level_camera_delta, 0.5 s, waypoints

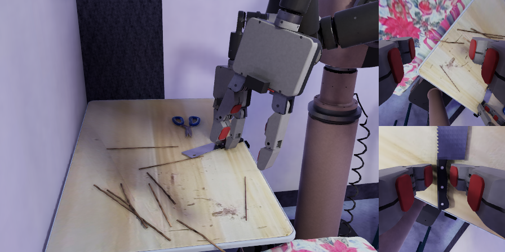R 125 647 1286, -8 99 -10, -56 4 83, 38. L 106 405 778, -28 96 -5, -71 -17 68, 106. Camera 659, 0 41 91, 100 0 0

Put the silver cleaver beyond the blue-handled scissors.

R501500500500500500477 L500500500500500500501
